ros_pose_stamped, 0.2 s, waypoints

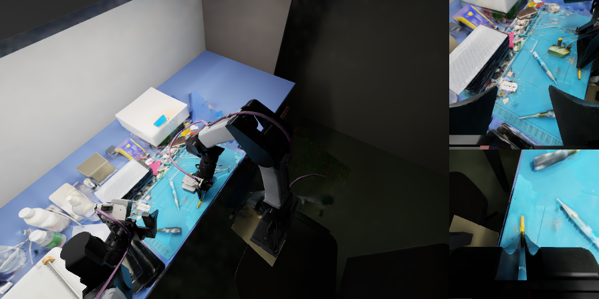R 261 -149 18, -17 77 -62, 98 22 0, 6. L 366 5 101, 42 -85 -31, -90 -44 -1, 87. Camera 56 9 703, 30 -46 -83, -84 -54 0
right_pose: {position: {x: 0.2612, y: -0.1493, z: 0.0183}, orientation: {x: -0.562, y: -0.703, z: -0.275, w: 0.340}}
right_gripper: {position: 0.0061}
left_pose: {position: {x: 0.3657, y: 0.0050, z: 0.1010}, orientation: {x: 0.685, y: -0.428, z: 0.501, w: 0.309}}
left_gripper: {position: 0.0870}

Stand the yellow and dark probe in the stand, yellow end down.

right_pose: {position: {x: 0.2624, y: -0.1532, z: 0.0274}, orientation: {x: -0.559, y: -0.718, z: -0.259, w: 0.324}}
right_gripper: {position: 0.0000}
left_pose: {position: {x: 0.3657, y: 0.0050, z: 0.1010}, orientation: {x: 0.686, y: -0.428, z: 0.501, w: 0.309}}
